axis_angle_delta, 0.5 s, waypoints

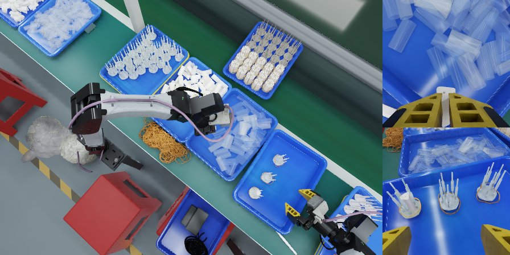R 290 -288 123, 19 88 -43, 98 -22 -1, 62. L 320 85 113, 24 -41 -88, -74 -66 10, 5. Camera 92 3 947, 21 16 -96, 62 -78 0

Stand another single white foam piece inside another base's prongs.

right position: 0.0 0.0 0.0; gripper: 6.2
left position: 0.0 -13.9 4.6; rotation: -0.75 -0.33 -0.58 42.4; gripper: 0.4
